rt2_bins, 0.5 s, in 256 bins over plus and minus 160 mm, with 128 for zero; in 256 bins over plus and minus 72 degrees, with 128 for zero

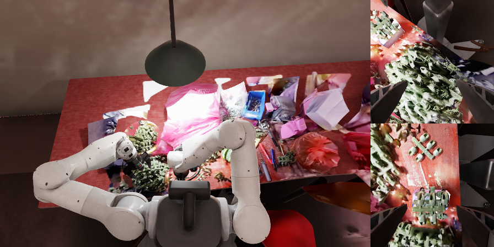R 247 50 90, -1 0 -100, -100 -4 1, 76. L 252 250 129, -23 -25 -94, -72 70 -1, 76. Camera -86 -3 1258, 49 3 -87, 3 -100 -1

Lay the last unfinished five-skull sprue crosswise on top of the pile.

0 139 68 109 128 128 72 11 128 128 128 128 128 128 9
